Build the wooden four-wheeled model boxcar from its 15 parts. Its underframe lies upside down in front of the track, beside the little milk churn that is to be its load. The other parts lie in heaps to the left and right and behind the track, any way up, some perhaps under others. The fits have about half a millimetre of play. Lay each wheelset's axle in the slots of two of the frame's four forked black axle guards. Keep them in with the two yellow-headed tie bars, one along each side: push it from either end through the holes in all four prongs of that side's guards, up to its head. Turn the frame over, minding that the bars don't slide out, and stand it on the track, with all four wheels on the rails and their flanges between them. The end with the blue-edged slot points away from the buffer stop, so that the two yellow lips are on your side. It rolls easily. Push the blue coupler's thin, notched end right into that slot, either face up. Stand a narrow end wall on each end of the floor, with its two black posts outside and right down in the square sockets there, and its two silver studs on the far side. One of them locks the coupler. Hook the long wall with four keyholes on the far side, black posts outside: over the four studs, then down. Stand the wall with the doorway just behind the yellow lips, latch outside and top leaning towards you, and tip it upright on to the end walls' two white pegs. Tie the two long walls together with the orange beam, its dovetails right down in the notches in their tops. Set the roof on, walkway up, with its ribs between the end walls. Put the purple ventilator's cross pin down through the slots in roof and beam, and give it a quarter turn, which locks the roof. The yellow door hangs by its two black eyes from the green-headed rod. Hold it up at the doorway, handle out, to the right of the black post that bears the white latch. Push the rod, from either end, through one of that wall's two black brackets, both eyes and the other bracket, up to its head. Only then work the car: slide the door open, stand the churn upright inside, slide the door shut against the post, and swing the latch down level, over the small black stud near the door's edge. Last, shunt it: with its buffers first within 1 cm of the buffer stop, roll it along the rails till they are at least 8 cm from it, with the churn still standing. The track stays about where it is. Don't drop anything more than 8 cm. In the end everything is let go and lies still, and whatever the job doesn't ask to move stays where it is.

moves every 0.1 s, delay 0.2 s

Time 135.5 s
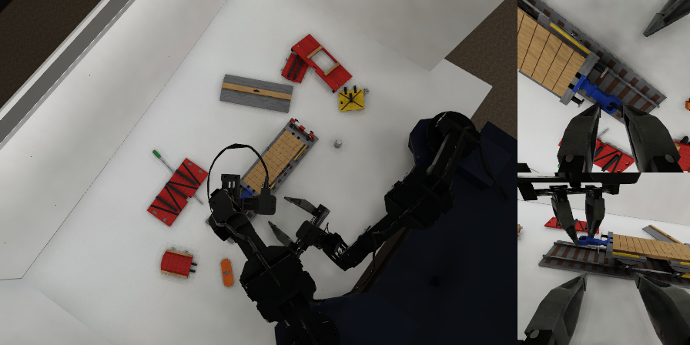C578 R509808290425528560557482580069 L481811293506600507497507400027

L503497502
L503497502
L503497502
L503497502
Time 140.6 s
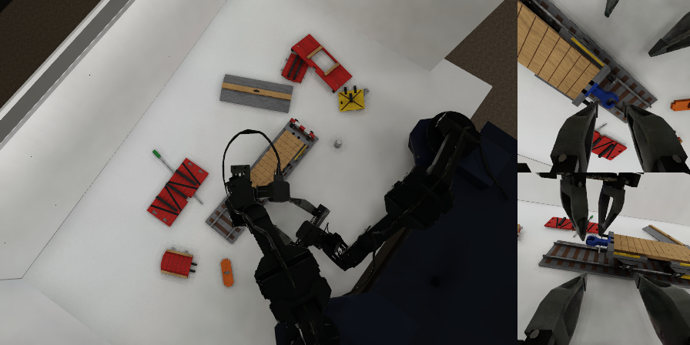C578 R509808290425528560557482580069 L485803295498600499505499400036

L497476501507484497500
L497480498508481496500
L496484494508480495500
L495485492508479495500
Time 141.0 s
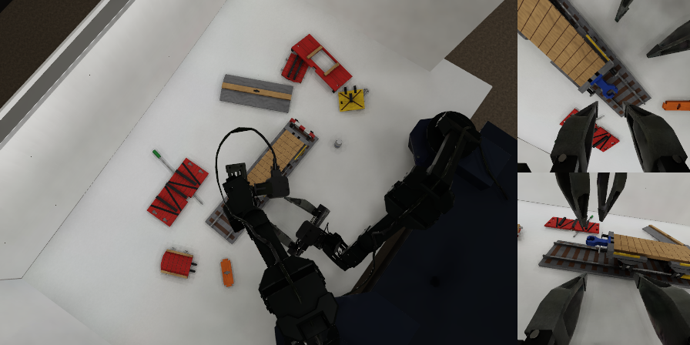C578 R509808290425528560557482580069 L485797295500600504518504402036

R492494494500494494500 L494487490508479495500
R484487488500488488500 L494487489508479495500
R483480498499484485500 L492489486508480495500
R487478511499484484500 L492489485508480495500
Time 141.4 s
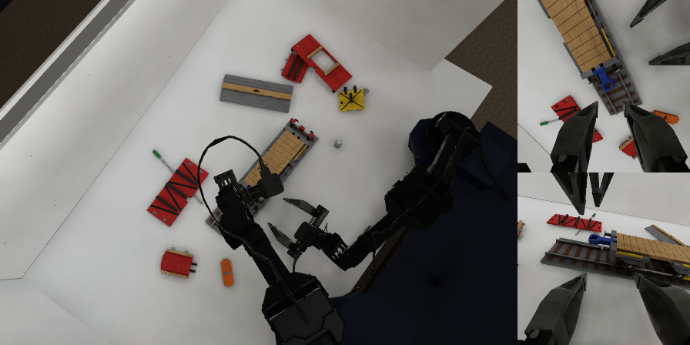C578 R508808289424531557553479582069 L484793292504599513543511410036

R493480527499485485500 L492491485507481495500
R497482535499486486500 L492492486507482495500
R501486533500489489500 L493494489506485496500
R504490534500490490500 L494495489505486497500
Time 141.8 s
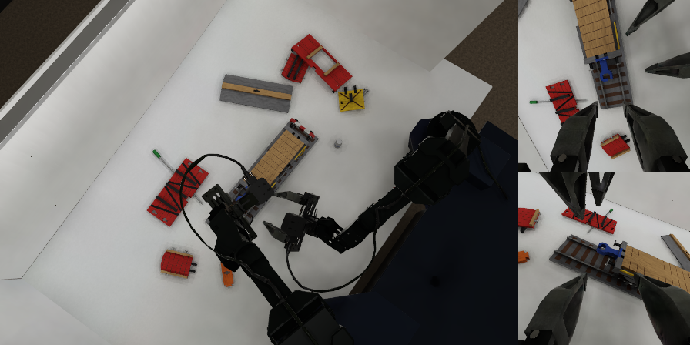C578 R503801294422548540529471591069 L481789285506597524566514426036

R506491535500490491500 L494496490505487497500
R507491539500490491500 L493495489505487497500
R505495531500493493500 L495497492503490497500
R507496530500493493500 L495497492503490497500
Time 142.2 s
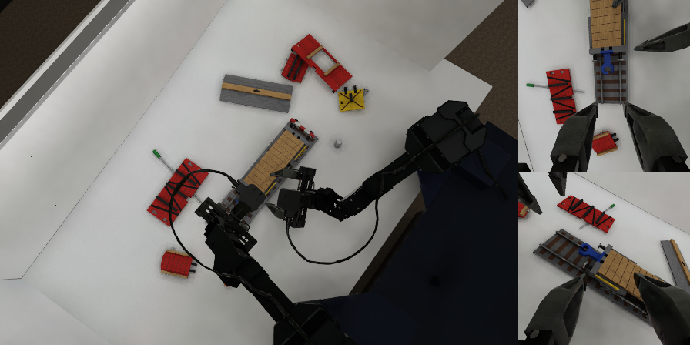C578 R504797306424557531515469594069 L479787281505595530577516438036

R509497532501492492500 L495497491504489497500
R510495539501492492500 L493497489505487497500
R508498531500495494500 L495498492504490498500
R510499530500494494500 L495498492504490498500
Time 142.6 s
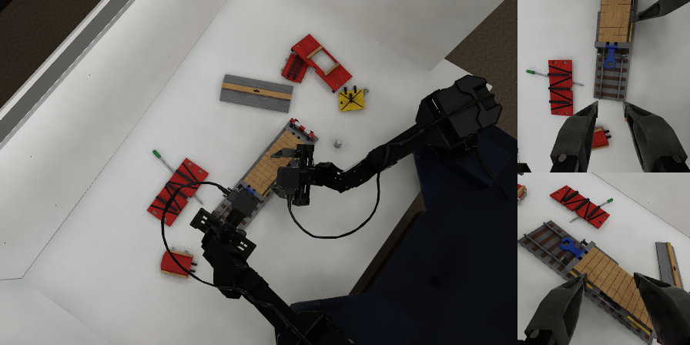C578 R505795316426562525506469595069 L478786278504594534584515448036

R511500531500492493500 L494498491504489497500
R511499539500492492500 L493498489504487496500
R509500531500495494500 L495499492503490497500
R511501529500495494500 L495499493504490498500
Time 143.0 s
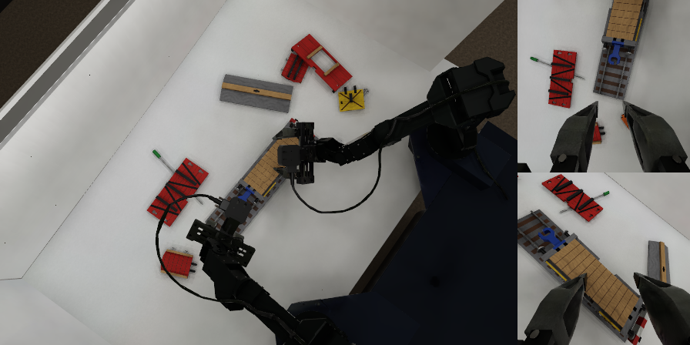C578 R507794327429567519496469595069 L476785275502592539590515460036

R512502529500493493500 L495499492504489497500
R513502538500493492500 L494499490504487497500
R511503530500496494500 L495499493503490497500
R511502528500496494500 L495499494504490497500
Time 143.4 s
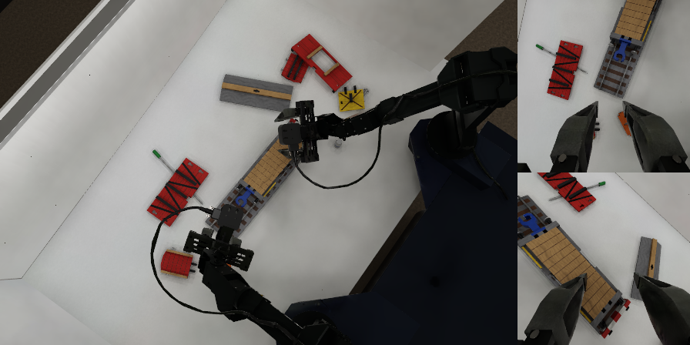C578 R510793341433573514487470594069 L475785271499590543596513474036

R511502528500493493500 L495500493504489497500
R512502538499494492500 L494500491504487497500
R508500530499496495500 L495499494503490498500
R507500528500495495500 L496500494503490497500
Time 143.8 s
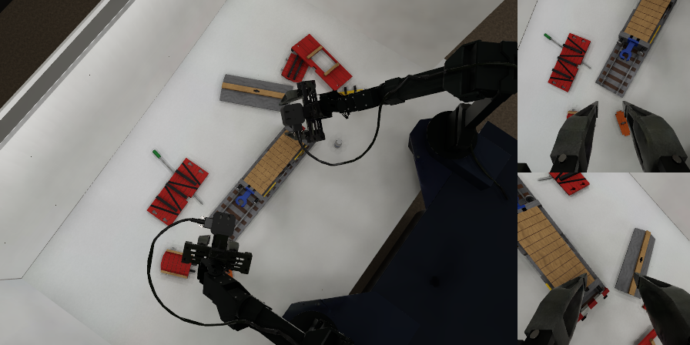C578 R514794352438578510479471593069 L473784269496588547599511488036

R506499529500493494500 L496500494504489497500
R509501538499493493500 L495500493505487497500
R508503530499496495500 L496501495503491497500
R508505529499495495500 L497501496503490497500
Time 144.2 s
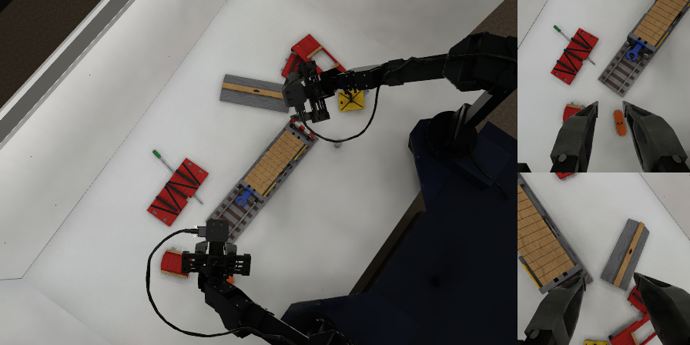C578 R516793361441581506471472592069 L472784267493587550600509499036

R508506529499493494500 L498501496504489496500
R511506537499493493500 L497501496504487496500
R509505529499496494500 L497501497503491497500
R508506527499495494500 L497501498503491498500
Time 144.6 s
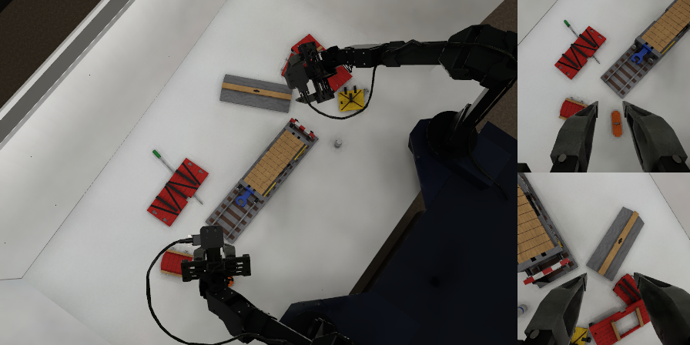C578 R520793375447585502462474589069 L471783265489584553599504514036

R508507529499493493500 L497501498504489497500
R512509536498493492500 L497502498504487496500
R509507529499495495500 L498502499503490497500
R510508527499495495500 L499501500502495499500
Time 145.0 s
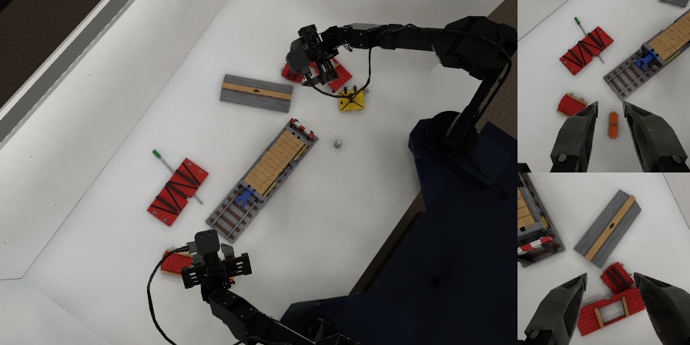C578 R523795386454589498455478586069 L471783264485582555596500526036

R510510529499493493500
R513511535498492492500
R510508527499494494500 L499502500
R511511526499493494500 L499502500
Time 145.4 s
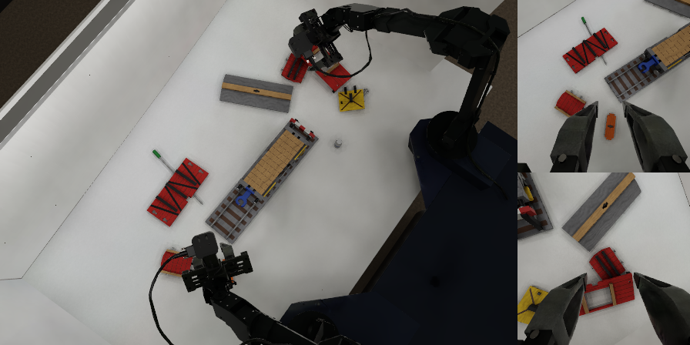C578 R527797395460591495448481583069 L471783264483581556595499531036

R510513525499492493500 L499502500
R512514526498492492500
R512513524499494493500
R506508514499496496500
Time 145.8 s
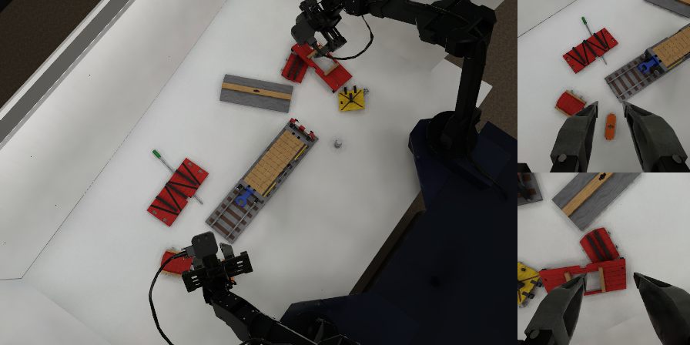C578 R531801406469595492439487578069 L471784264483582555595498531036

R503510508499496497500
R501512506499496498500
R502513505499496498500
R502511505499497498500
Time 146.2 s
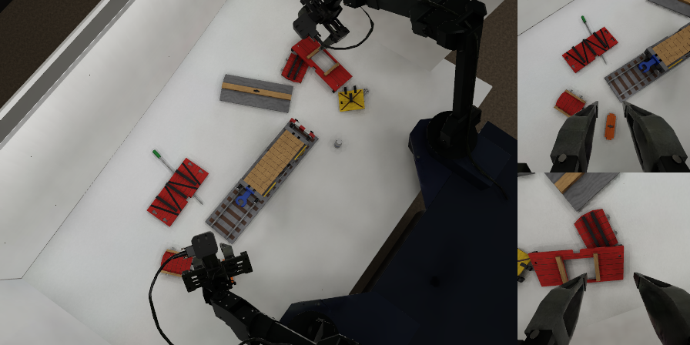C578 R533804411474596490435490575069 L471784264483582555595498531036

R502509504499498498500
R501508504
R501508503499498499500
R501508503499498498500
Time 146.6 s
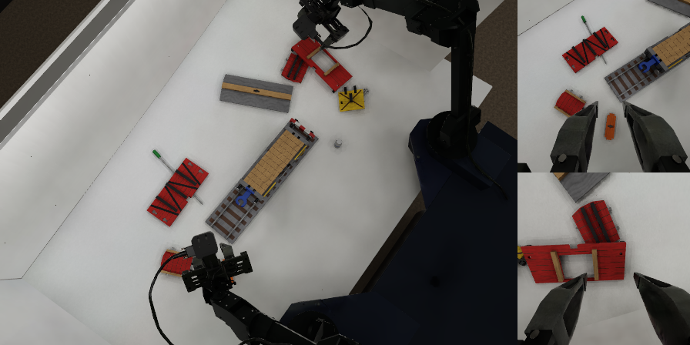C578 R534808412477597490433492573069 L471784264483582555595498531036

R501506502
R500504500
R499502500
hold
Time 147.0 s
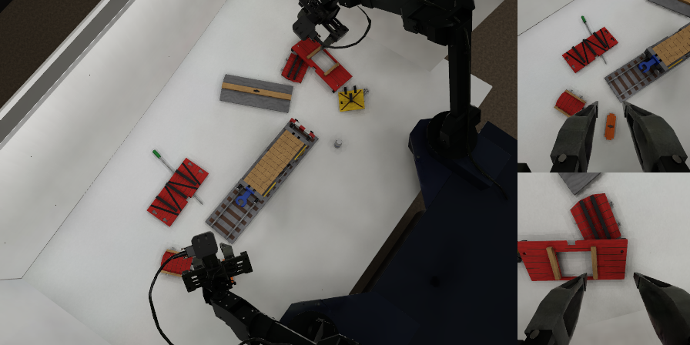C578 R535810413479597489431493572069 L471784264483582555595498531036

hold
hold
hold
hold
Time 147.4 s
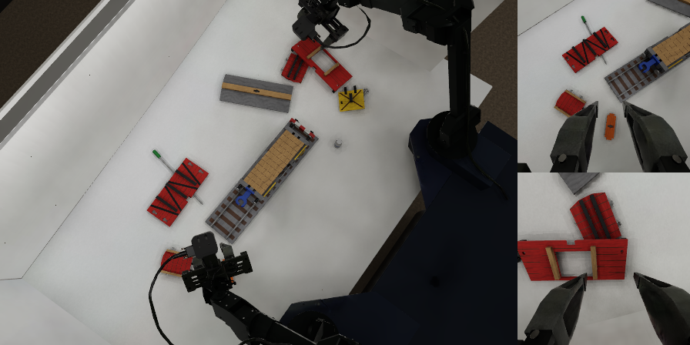C578 R535810414479597489431493572069 L471784264483582555595498531036

hold
R498508498499499501500
R497514497
R498516497
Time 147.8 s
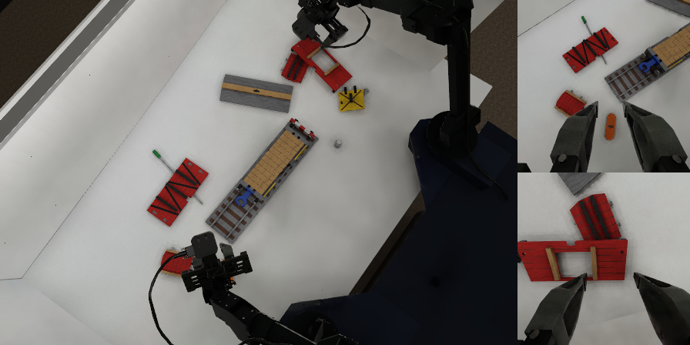C578 R535810413479597488431494572069 L470784264483582555595498531036

R497514497
R497513497
R498511496
R498507496
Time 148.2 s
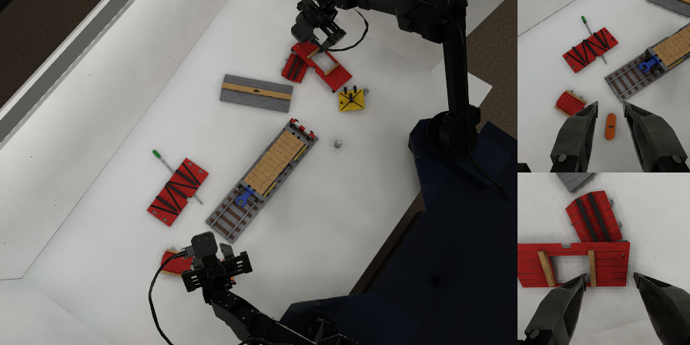C578 R534815413478597488431493572069 L470784264483582555595498531036

R497506496
R497508495
R496509495
R496507496
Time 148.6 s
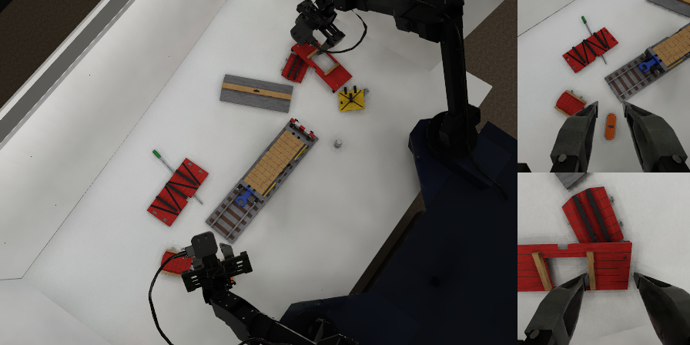C578 R534818413478597488431493573069 L470784264483582555595498531036

R497505496
R497502496
R497501496
R497500496
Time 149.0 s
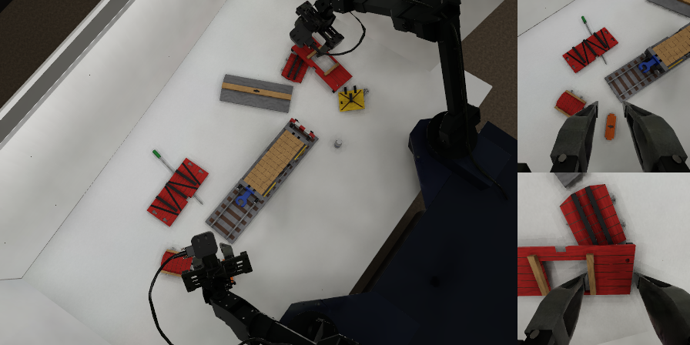C578 R533820413478597488431494573069 L470784264483582555595498531036

R498500497
R498500498
hold
hold
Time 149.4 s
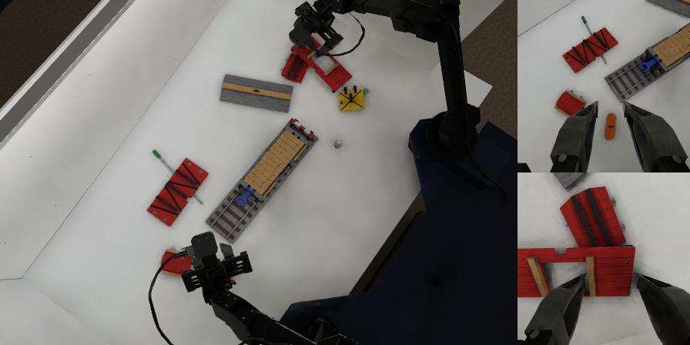C578 R533820412478597488431493572069 L470784264483582555595498531036

hold
R500500500499500500460
R500500500499500500460
R501500500499500500460
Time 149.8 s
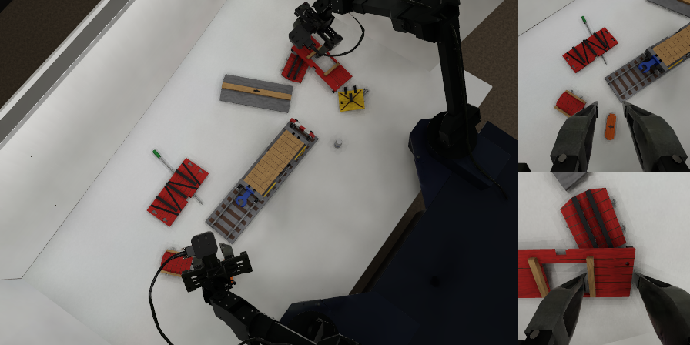C578 R533820412478597487431493572063 L470784264483582555595498531036

R500500500500500500460
R500500501500500500460
hold
hold
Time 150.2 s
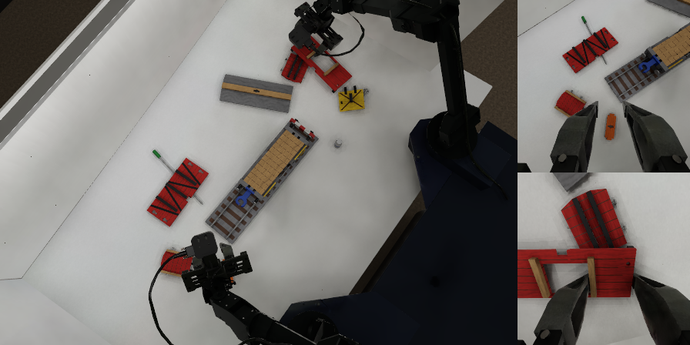C578 R533820412478597487431494572057 L470784264483582555595498531036

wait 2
R501486500
R501472500
R500460502501499501490
R498455503502498501490
R492462510503492501490
R487469515504485501490
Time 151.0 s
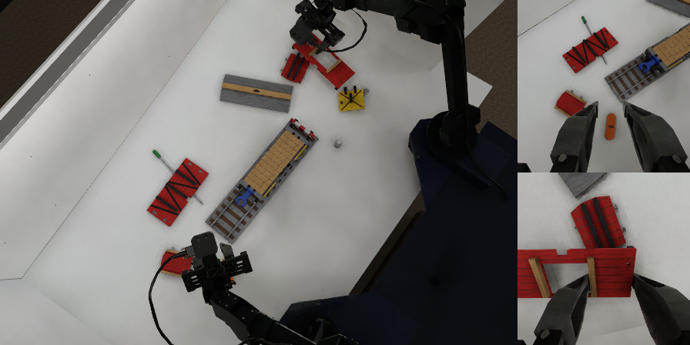C578 R533811412479597486429495570057 L470784264483582555595498531036

R479480522504481500490
R474490526504480499490
R472501527503480499490
R473507525503481499490
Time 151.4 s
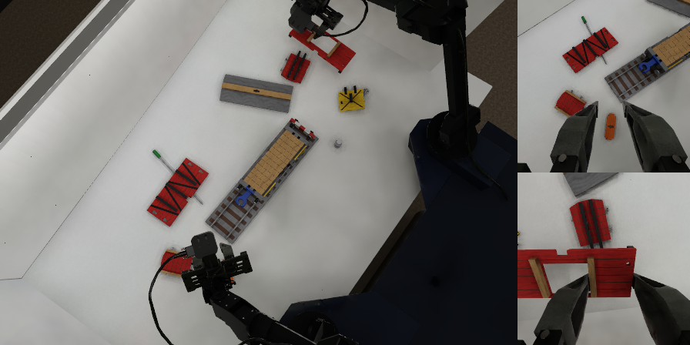C578 R527804419482597486416492554057 L470784264483582555595498531036

R482505517502488499490
R487510511502488500490
R489513509503487500490
R491512506503488500490
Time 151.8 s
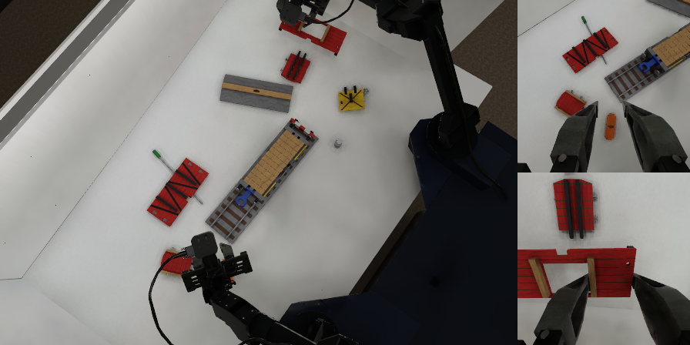C578 R521807427485598485407492537057 L470784264483582555595498531036

R493511502501493500490
R495509501
R497509500
R497507500
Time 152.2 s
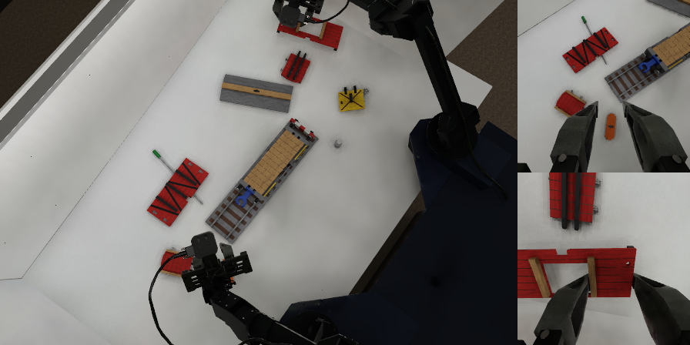C578 R519812428487598485404491527057 L470784264483582555595498531036

R497505500
R497506499
R497505499
R497505499
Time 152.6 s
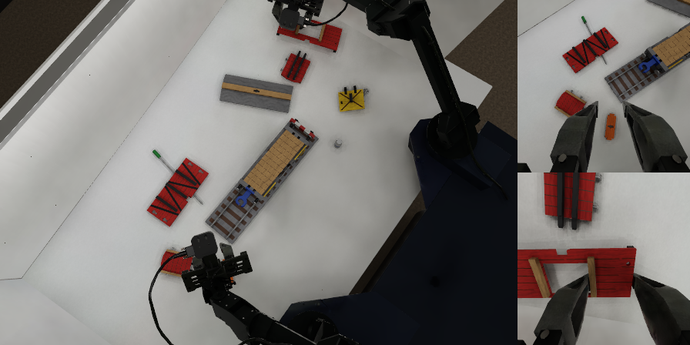C578 R519816429487598485404492527057 L470784264483582555595498531036

R498502498
R498500499
R498498499
R498498498
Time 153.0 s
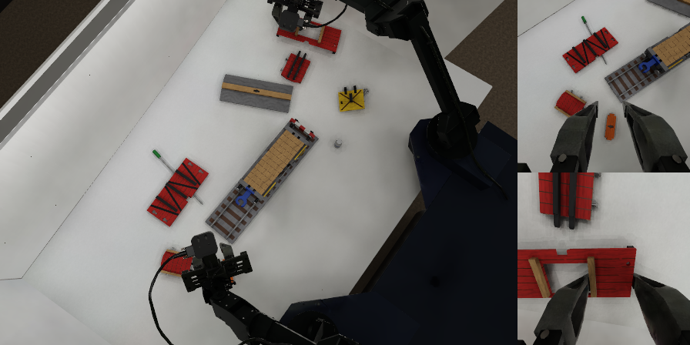C578 R519818429487598485404491527057 L470784264483582555595498531036

R498497498
R498497498
R498498498
R499498498
R499498499
R500498500
R500498500
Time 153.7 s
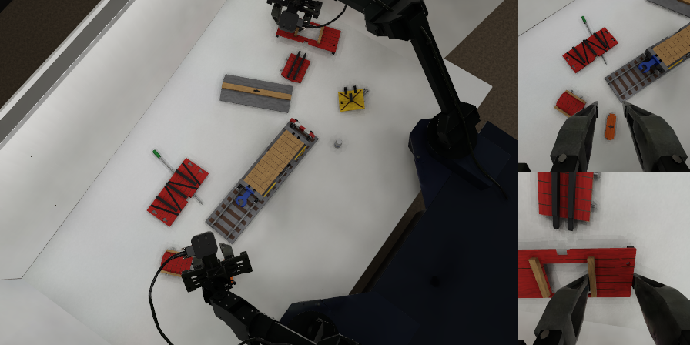C578 R518818428487598485404491527057 L470784264483582555595498531036

R500498500
R499497500
R500498501
R500498501
R500498501
R500498501
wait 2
R500502501
R500505500
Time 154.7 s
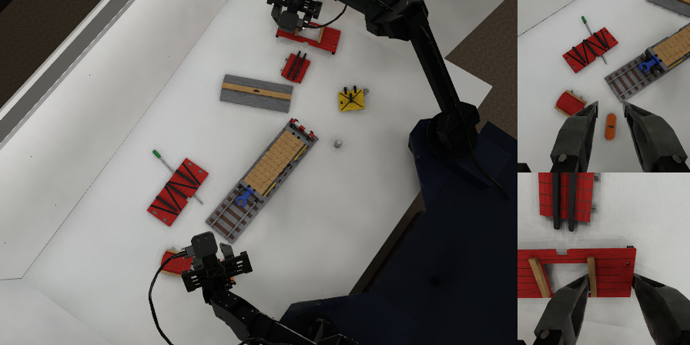C578 R518818428487598485404491527057 L470784264483582555595498531036

R500505500
R501505499
R501504499
R501504499
R501504499
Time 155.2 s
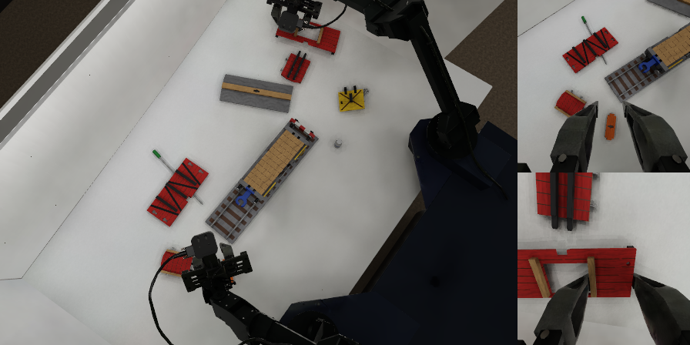C578 R518818428486598485404491527057 L470784264483582555595498531036

R501504499
R501504499
R501503499
R501503499
R501503499
R501503500
R501503500
R500503499
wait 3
R499499500501500500514
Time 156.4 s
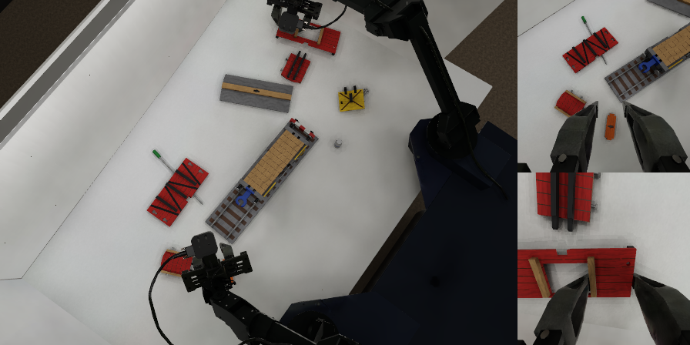C578 R519819428487598485404491527057 L470784264483582555595498531036

R500500500500500500510
R500499500500500500508
hold
hold
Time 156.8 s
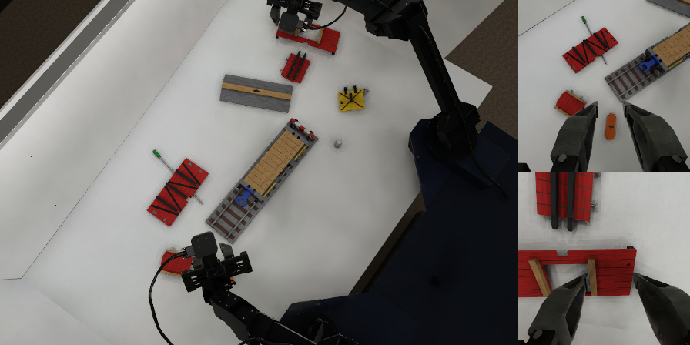C578 R519819428487598485404491527065 L470784264483582555595498531036

hold
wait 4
R501484503
R503468505
R505453497501502500500
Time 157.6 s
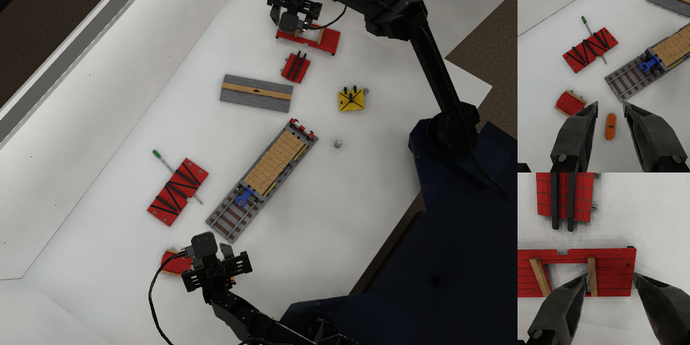C578 R519819428487598484404492527065 L470784264483582555595498531036

R506444490501505500500
R508458476500506499500
R507475465500505498500
R504486458499503498500
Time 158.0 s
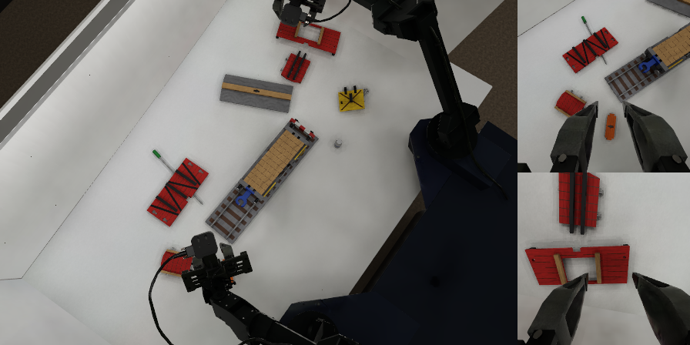C578 R521804425488598484405493531065 L470784264483582555595498531036

R502491469
R502497469500502499500
R504503467500504499500
R503504465500504499500
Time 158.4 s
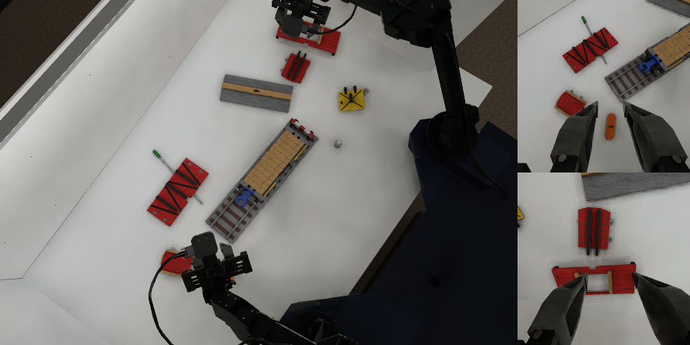C578 R523801414490598484406496533065 L470784264483582555595498531036

R502504470
R501509479499502499500
R501512487
R501514491
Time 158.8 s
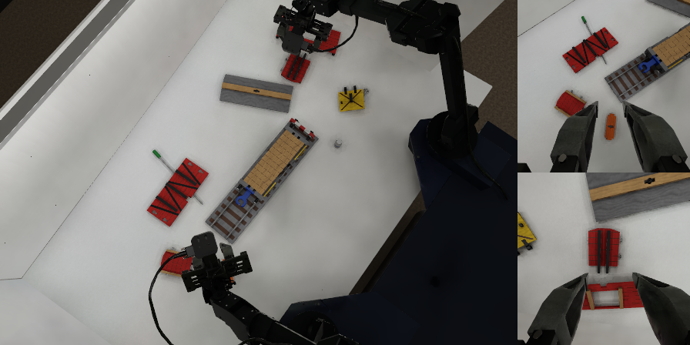C578 R524803403491598484407497537065 L470784264483582555595498531036

R501514492499502499500
R501514491
R501514491
R501514491
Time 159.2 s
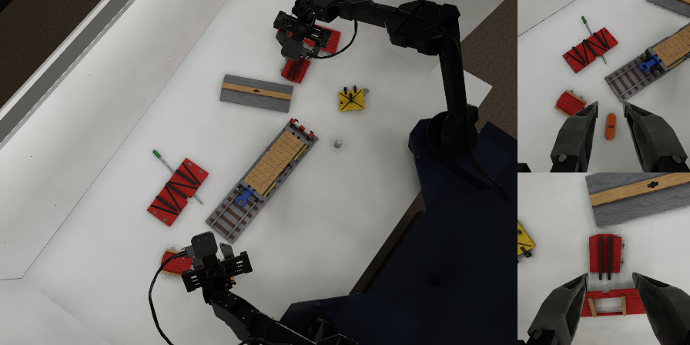C578 R524806401490598485408497538065 L470784264483582555595498531036

R502515492
R502514493498502498500
R502512493
R502510494
